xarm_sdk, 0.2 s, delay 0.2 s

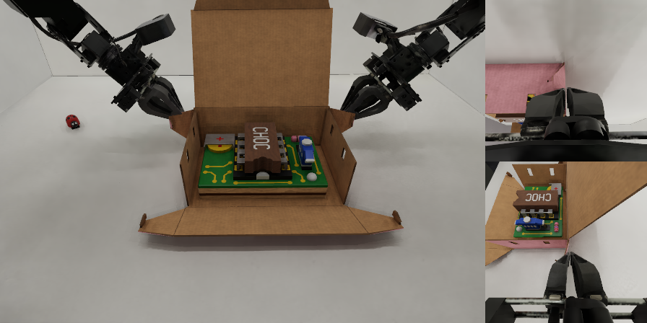R 370 -183 69, 0 67 -74, 100 0 0, 0. L 365 126 72, 2 -67 -74, 100 1 1, 0. Camera -110 -3 320, 80 2 -60, 2 -100 -1
right.set_servo_cartesian([370.2, -182.5, 68.8, 180.0, -41.9, 90.2])
right.set_gripper_position(0)
left.set_servo_cartesian([364.9, 126.3, 72.2, 179.1, 42.0, 90.1])
left.set_gripper_position(0)

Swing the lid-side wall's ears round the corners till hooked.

right.set_servo_cartesian([340.5, -175.6, 72.4, 178.9, -41.7, 91.5])
left.set_servo_cartesian([331.1, 122.6, 69.4, 179.6, 41.9, 90.3])
